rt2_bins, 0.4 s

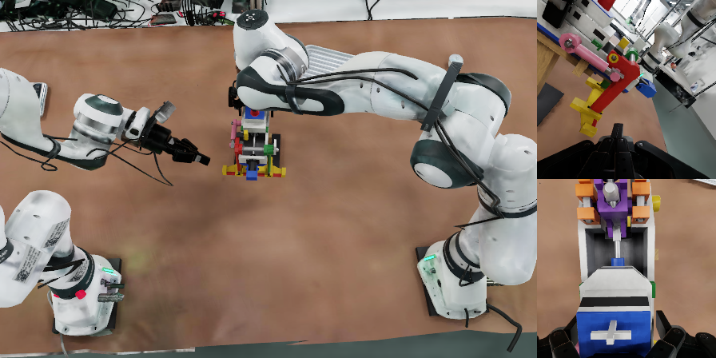R 406 23 236, 0 0 -100, -9 -100 -1, 87. L 272 169 216, -32 -89 -33, -75 3 67, 0. Camera -271 20 1221, 43 -2 -90, -4 -100 0

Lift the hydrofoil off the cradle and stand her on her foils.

0 128 128 128 128 128 128 117 128 128 128 128 128 128 254
